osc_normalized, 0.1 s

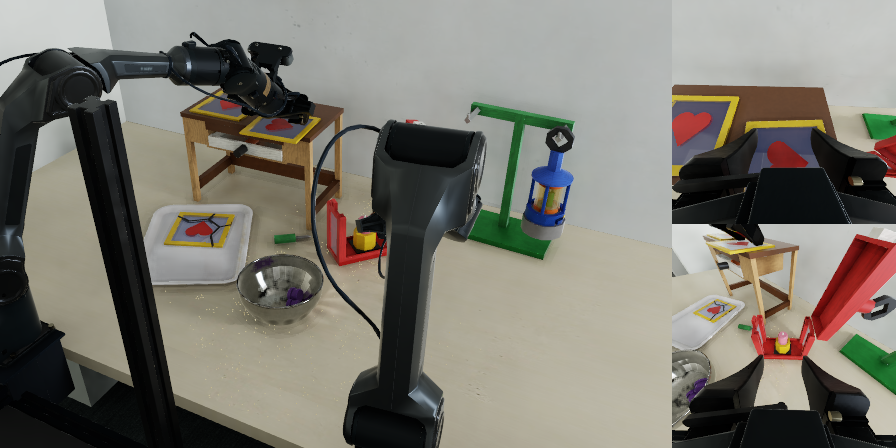R 407 -130 135, 58 62 -53, 73 -69 -1, 49. L 532 137 215, 75 4 -66, 4 -100 -1, 70. Camera -442 -448 706, 75 37 -54, 44 -90 0

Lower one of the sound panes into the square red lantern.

[0.000, 0.000, 0.000, 0.000, 0.000, 0.000, 0.00, -0.038, -0.006, 0.025, -0.033, -0.016, -0.003, -0.41]
